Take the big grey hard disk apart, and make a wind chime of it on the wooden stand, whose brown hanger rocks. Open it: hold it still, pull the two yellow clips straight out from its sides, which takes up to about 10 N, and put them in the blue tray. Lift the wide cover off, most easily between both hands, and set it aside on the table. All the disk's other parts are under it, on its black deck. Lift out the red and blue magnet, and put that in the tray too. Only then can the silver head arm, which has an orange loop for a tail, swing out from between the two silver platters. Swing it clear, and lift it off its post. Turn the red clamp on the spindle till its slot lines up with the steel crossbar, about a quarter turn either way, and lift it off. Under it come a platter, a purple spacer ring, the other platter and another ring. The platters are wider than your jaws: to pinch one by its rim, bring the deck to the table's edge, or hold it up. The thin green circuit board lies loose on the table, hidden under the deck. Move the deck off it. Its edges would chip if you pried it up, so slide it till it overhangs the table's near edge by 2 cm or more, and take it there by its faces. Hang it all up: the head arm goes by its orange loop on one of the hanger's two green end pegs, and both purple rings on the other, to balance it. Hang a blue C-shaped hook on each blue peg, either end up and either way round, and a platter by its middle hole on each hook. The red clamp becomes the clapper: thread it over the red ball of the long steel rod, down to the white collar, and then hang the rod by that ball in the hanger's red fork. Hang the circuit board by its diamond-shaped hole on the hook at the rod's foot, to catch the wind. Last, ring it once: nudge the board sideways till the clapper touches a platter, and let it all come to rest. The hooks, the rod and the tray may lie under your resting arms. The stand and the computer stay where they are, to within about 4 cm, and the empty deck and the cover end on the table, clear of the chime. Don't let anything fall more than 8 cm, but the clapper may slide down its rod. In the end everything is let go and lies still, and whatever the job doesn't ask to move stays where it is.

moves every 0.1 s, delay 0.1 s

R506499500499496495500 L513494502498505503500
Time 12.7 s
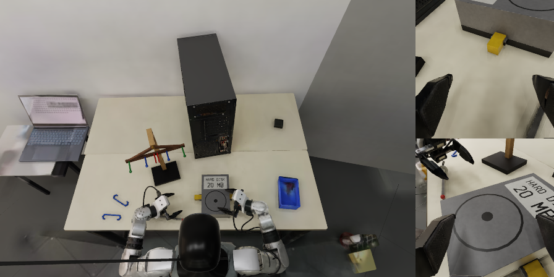C558 R509767339412532536539505592082e558753278 L459775339576546546549506413082e422753273

R513498500498493489500 L527488505497510506500
R512499500498493489500 L526489504497510506500
R513500500497493489493 L528492503495510506460
R515500501497492487493 L531491504494512507460
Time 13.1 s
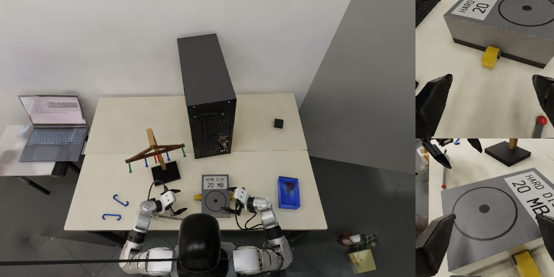C558 R512766339414541530533502594080e560750282 L466771341578551537540506409075e422752280

R514500502498494489500 L525493503496510506466
R514502503497493489474 L525497502495510507481
R517503505497492487474 L530496505495512508491
R515502505498494489487 L524495505496509506500
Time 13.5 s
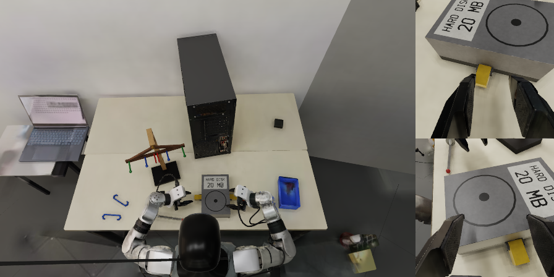C558 R517766340419555518522501597051e563745287 L479766344578558523524506403031e424749293

R515506506498493488494 L523501504494509507500
R517507509498491486495 L527500506494511509500
R515505509499494488500 L522498507497508507500
R516509508499495489500 L518503506496507507500
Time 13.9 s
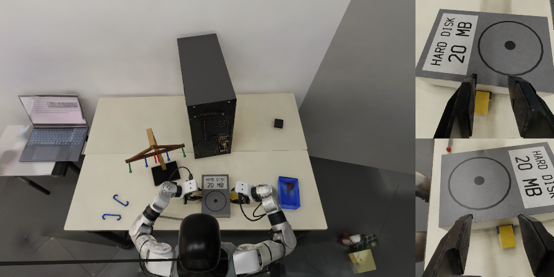C558 R521767342426566510513500599045e563740293 L488765345575566509511502401031e430745305

R516510508499494489500e500486513 L519502506497508507500
R517509511500494488500e499485515 L522498509498509507500
R511507506499496492500 L511500506499505505500
R509509504499497495500 L503500504
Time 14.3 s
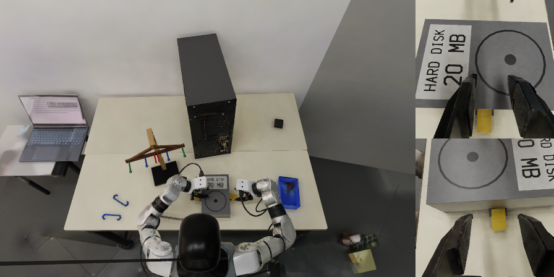C558 R525771345433574503506501600045e562737297 L495766347571571500502498400031e436742311

R509509506501497495500 L500498503
R509508507501497495500 L501496503
R508506506501497495500e499491507 L501496503
R507505506501498495500e500490506 L501496503
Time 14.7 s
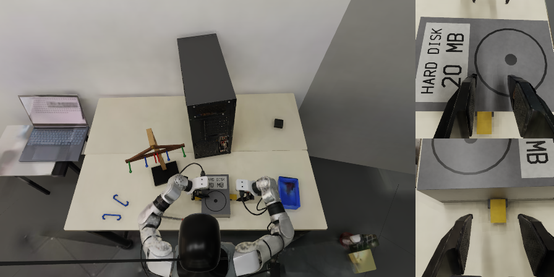C558 R528774346438578500501501600045e561736299 L495767347570571499501498400031e437742312

R506504505501498496500 L501496503
R505504505501499497500 L501497502
R506503506501498497500
R505501506
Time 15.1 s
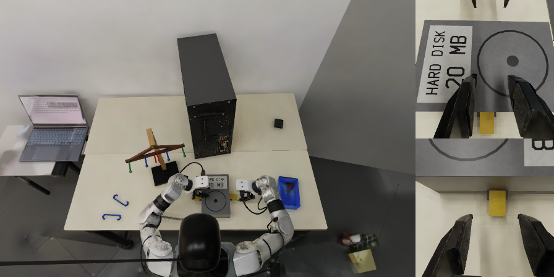C558 R529777346441581498499501600045e561735301 L495766347570571500501499400031e437741312

R504499504
R502497503e502493501
R501497503e502493501
R500496503
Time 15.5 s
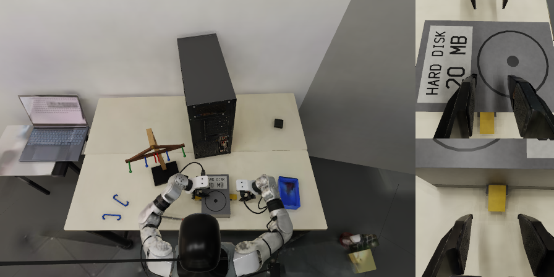C558 R530778346443582497497502600045e560734302 L495766347570571500501499400031e437741312

R500496504
R501495504
R501496503
R500498502
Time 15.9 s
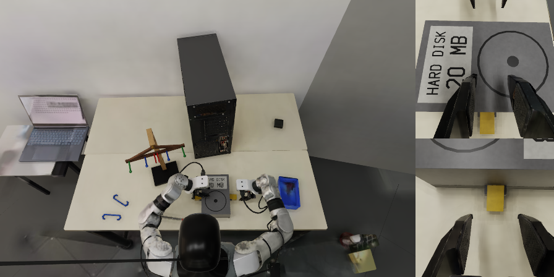C558 R530777347443582498498501600045e561734302 L495766347570571500502499400031e437741312

R500499502
hold
hold
hold
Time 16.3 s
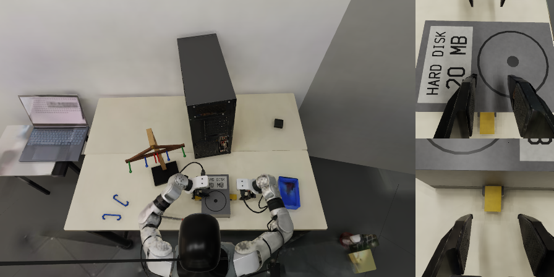C558 R530777347443582498498500600045e561734302 L495766347570571500502499400031e437742312

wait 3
R496510499501502500500 L498509502501500500500
R491520498502503499500 L497518504503501501500
R489523497 L498521503
R490520498 L499519501
R493518499 L500516499
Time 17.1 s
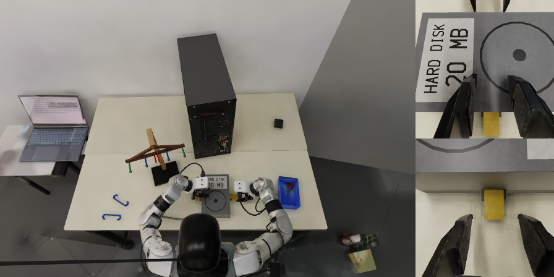C558 R527782347442581502501499600045e560736302 L494770348570572501500501400031e437743311

R494519499 L499515499
R497513499 L499510499
R499508498 L498510498
R501504498 L497510498498498502500
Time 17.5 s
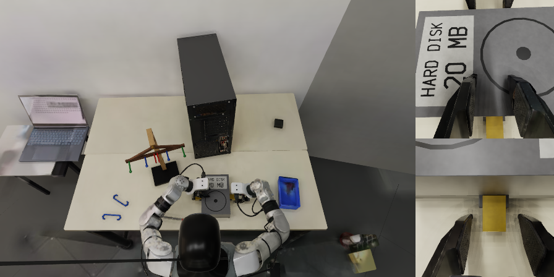C558 R525786348442582502501498600045e558738302 L495772349571571502499503400031e437744311

R500503498499500499460 L497510498498498502500
R500503498499499499460 L497510498497498502500
R500503498499499499470 L497510498497498502500
R500503498500499499479 L497510497497498502500
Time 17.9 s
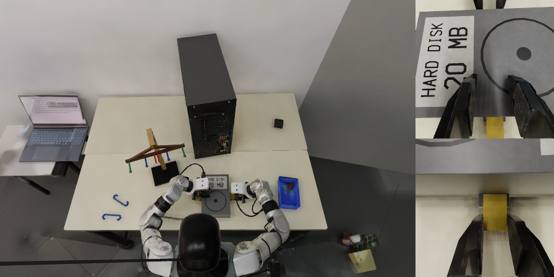C558 R525786348443582502501499600021e558738302 L495772349571571502499503400031e438744311

R500503498500500500480 L497510497498499502500
R500502498500500500480 L497510497498499502500
R504502498 L497510497498499502500
R508502498 L497510497497499502500
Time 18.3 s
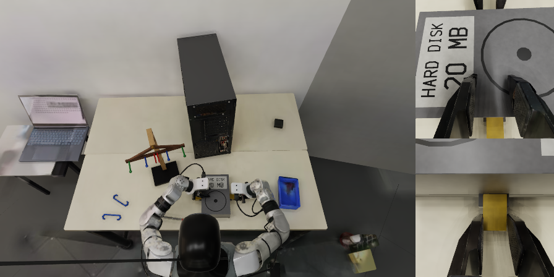C558 R525786348443582502501498600021e558738302 L495772349571571502499503400031e438744311

R511501498 L497510497497498502500
R514501499 L497510497497498502500
R514501498 L496510498497498502500
R516501499 L495510497497499502500
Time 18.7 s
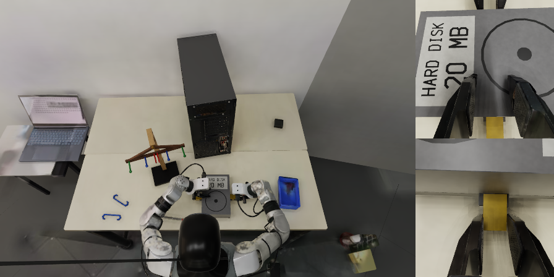C558 R526786347441581502499497600021e559738302 L496772349571570502499504400031e438744311

R517500500499502498490 L495510497497499502500
R518500500499503498490 L495509498497498503500
R515500500499503498490 L495509498497498503500
R507500500 L495509498497498503500
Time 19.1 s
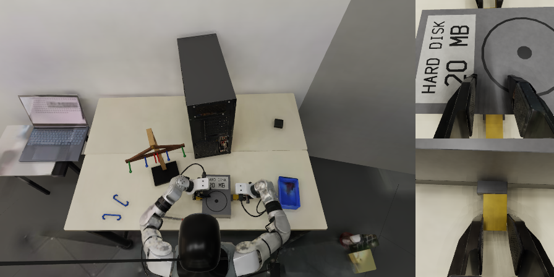C558 R530787347442582502500498600021e559738302 L496772349571570502499504400031e438744311

R504500500 L495509498498498502500
R504500500 L495509498498498502500
R503500500 L495509498498498502500
R503500500 L495509498497498502500
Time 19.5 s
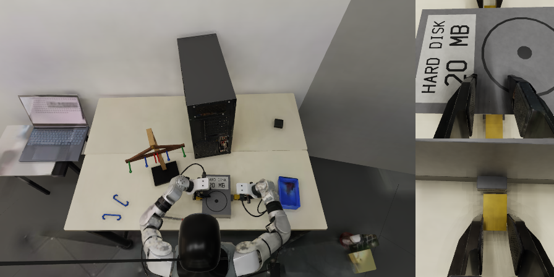C558 R531787347442582502500498600021e559738301 L496772349571570502499504400031e438744311

R502500500 L495509498497498502500
L495509498497498502500
L495509498497498502500
L495509498497498502500
L495509498497498502500
R508478500500501500490 L490489497496498502500
R514457500500502500490 L486469496496498503500
R513460502501506502490 L477477495496499501515
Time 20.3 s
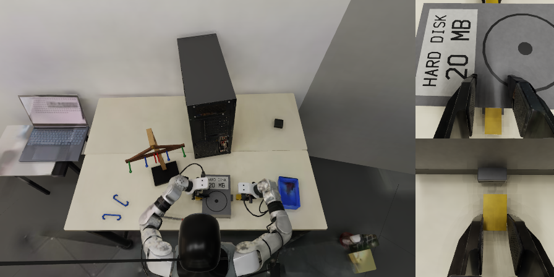C558 R534783347445583502503499600021e561736301 L493771349569573502502502400031e437743311

R507475504502509504490 L474493494496502498515
R508488504502512503490 L467510495496501497508
R505492505502509502490 L478507498498501497500
R506493505502509503490 L482512500500502497500
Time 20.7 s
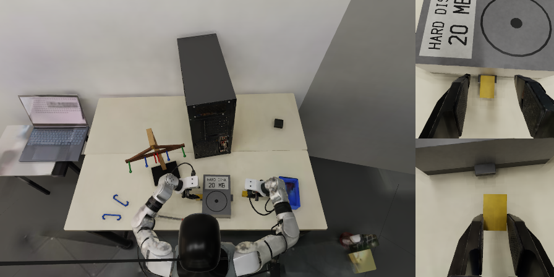C558 R540775347445583509516499599021e565731297 L481770348568573499503496400045e431742308

R508493506502511503490 L482520501502504497500
R512493506502513503490 L475528502503503497500
R507493505502509502490 L482519503503502498500e494500494
R510493506502512502490e505491493 L491507502502502499500e495496499
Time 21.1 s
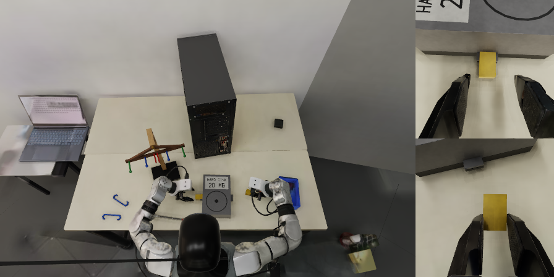C558 R544774348446582517529499596021e566729295 L474778348569572498500497400045e429743305

R515492507503517502490
R520494506502521502490 L503497500
R519494506502521503490 L502496501
R520490509503522503490 L502496501
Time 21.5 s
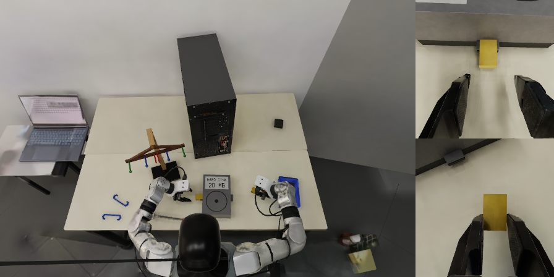C558 R551773349451582530550498587021e568726292 L474779348570572497499497400045e428743305

R521490509503522503490 L502497500
R522490509503522503490
R522490509503522503490
R523490509503522502490
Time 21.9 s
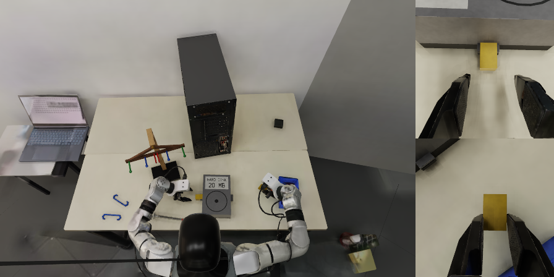C558 R559771351459580543571498570021e569724289 L474778348570571497498497400045e428742305

R524491508503522502490
R525491508503522502490 Le496495500
R526491508502523502490 Le496494500
R526490508502523502490
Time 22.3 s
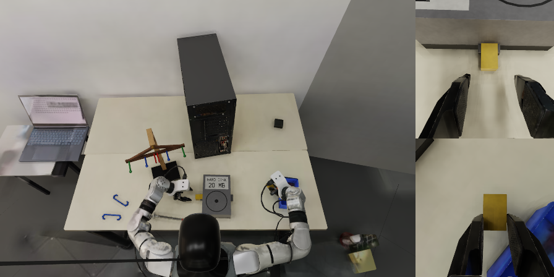C558 R566770353470579553585498552021e570723287 L474778348570571497498498400045e428742306

R526491507502523502490 L500502499
R526490507503523501490
R527490507503523501490
R517493505502515501490
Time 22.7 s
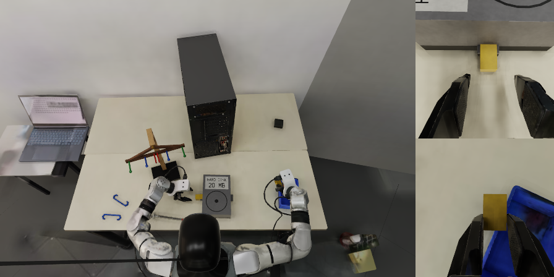C558 R577768355487579560597499523021e570723288 L474778348570571497498498400045e427741306

R515494505502513502490
R514495505502513502490
R515494505502514501490
R509496504502509501490
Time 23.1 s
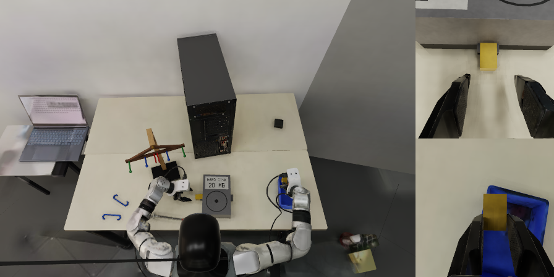C558 R582766356496578562600499507021e569723288 L474778348570571497498498400045e427741306

R507496504501507501490
R507496504502507501490
R508497503501508501490
R508498502501508501490
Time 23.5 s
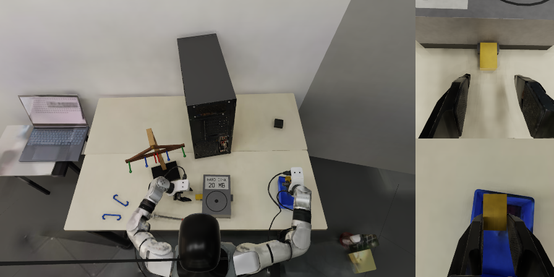C558 R585765356501578563600500499021e569723290 L474778348570571497498498400045e427741306

R507497503501507501490
R507497504502507501490
R504497503502504500490
R501498502
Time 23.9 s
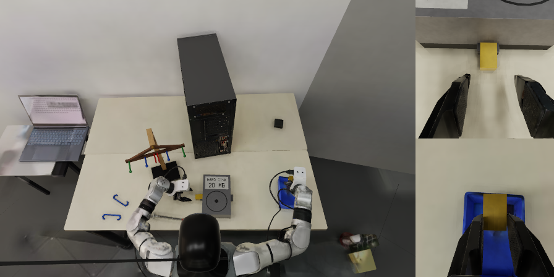C558 R588765357506578563599500490021e569724290 L474778348570571497498498400045e427741306

R500498502
R500497503
R500497502
R500498502
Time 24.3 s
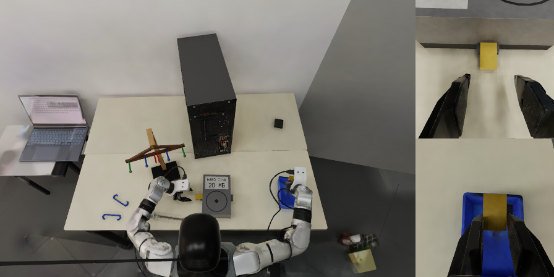C558 R588765357506577563599500489021e569724290 L474778348570571497498498400045e427741306

R500499502
R499498502
hold
hold
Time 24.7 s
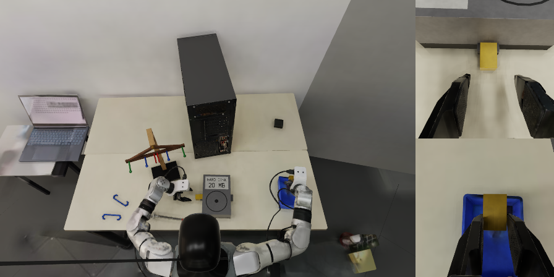C558 R588765357507577563599500490021e569724290 L474778348570571497498498400045e427741306

hold
R498515500500501501490
R498529500500502501490
R497531500500502501490
R500526501
R502523500
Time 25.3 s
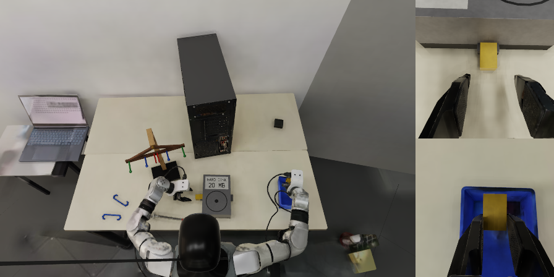C558 R586774358506577564599502488021e568729290 L474778348570571497498498400045e427741306

R503522499
R503520497
R503517497
R502512496
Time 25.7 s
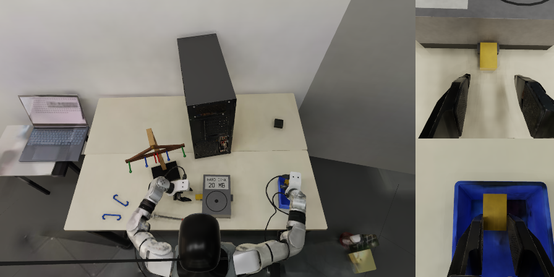C558 R586780358507576564599502487021e567732291 L474778348570571497498498400045e427741306

R502511496
R501511497
R501512497
R501512497
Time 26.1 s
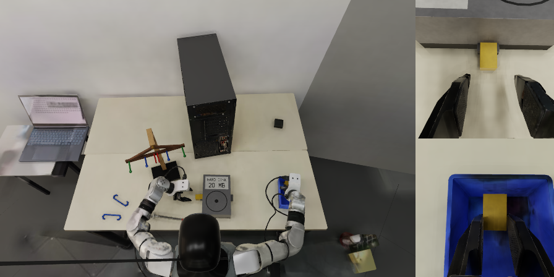C558 R586783358507577564599502487021e567734291 L474778348570571497498498400045e427741306

R501512498
R501510497
R501506498498500499514
R500503498499500499513
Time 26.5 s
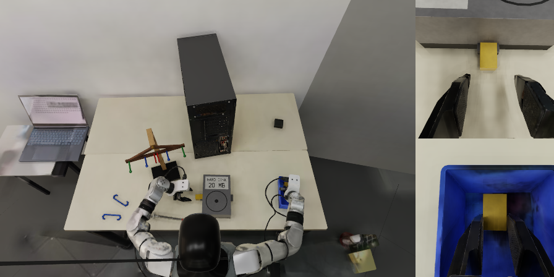C558 R587785358507576564599502486023e566735292 L474778348570571497498498400045e427741306

R500503498498500499510
R499504498
R500503498
R500504497
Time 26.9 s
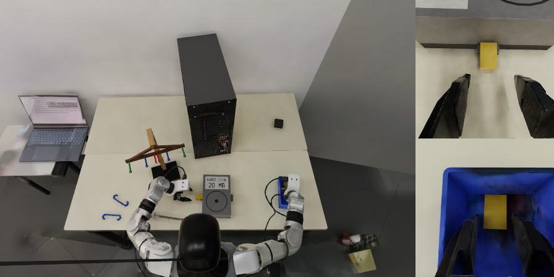C558 R586785358507577564599502487033e566735292 L474778348570571497498498400045e427741306

R500503498
R500502498
hold
hold
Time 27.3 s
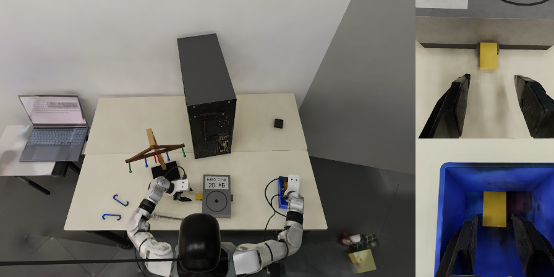C558 R586786357508577563599501487033e566734292 L474778348570571497498498400045e427741306

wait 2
R500480500
R500460500
R493449500501498502500
R486449501502495503500
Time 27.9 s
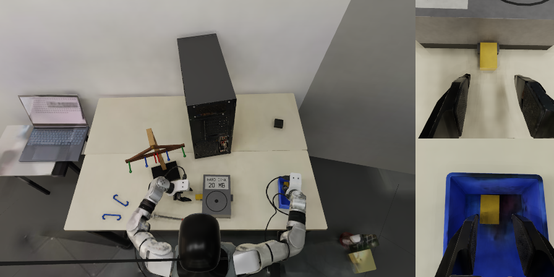C558 R587776356509578562599499487033e568730290 L474778348570571497498498400045e427741306

R472466500502489503500
R461482499502485503500
R462492499503486503500
R462491500504485502500
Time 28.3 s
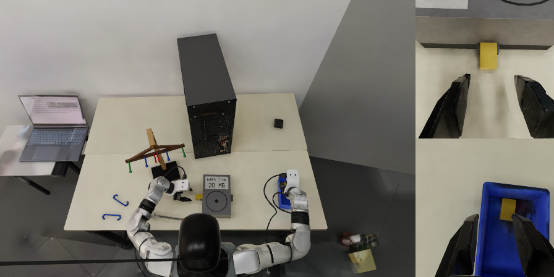C558 R577769355498579562600501502033e570725287 L474778348570571497498498400045e427741306

R461490501505484502500
R465490502505485502500
R464491501504485502500
R461491499504484502500
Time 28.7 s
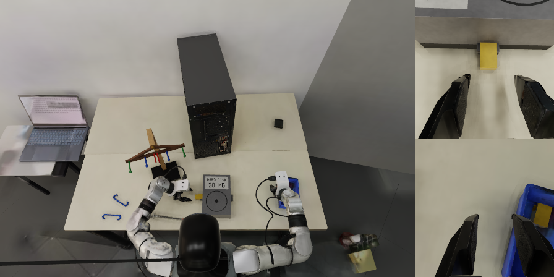C558 R565768354486577563598501520033e570725284 L474778348570571497498498400045e427741306

R465492499503485502500
R464493498503485502500
R462493498503484501500
R466495498503485501500
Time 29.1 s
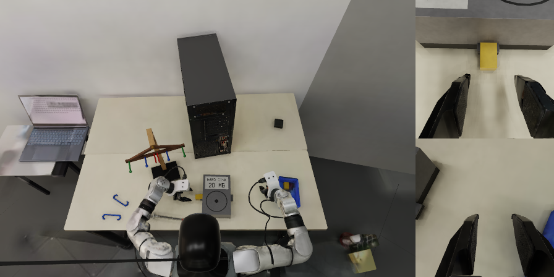C558 R552767352473575560592502538033e570725284 L474778348570571497498498400045e427741306

R465495498503485501500
R462497497502484502500
R465497497502485502500
R466499495501485501500
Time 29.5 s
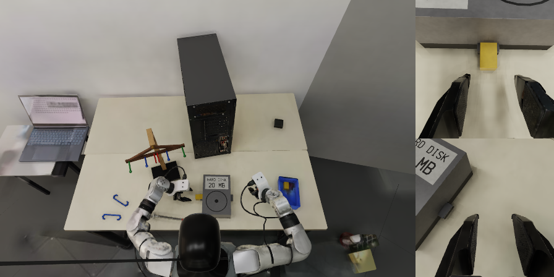C558 R540766352461573556583502555033e570726286 L474778348570571497498498400045e427741306

R463498495502484501500
R467498496502486501500
R467499495501485500500
R467499495501485500500
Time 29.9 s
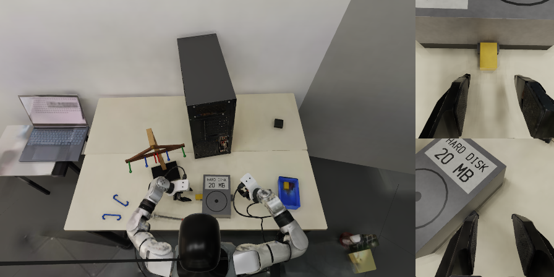C558 R528765350451572549572502570033e568728290 L474778348570571497498498400045e427741306

R467499496501486501500
R480500497500492501500
R484499498501493500500
R484498498501493500500
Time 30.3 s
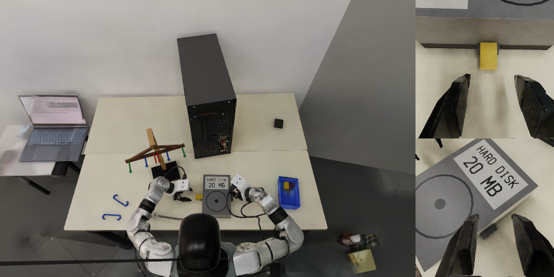C558 R520765349445572543562501578033e566730294 L474778348570571497498498400045e427741306

R483498499501493501500
R486498499501494501500
R488498499501495501500
R489497500501495501500
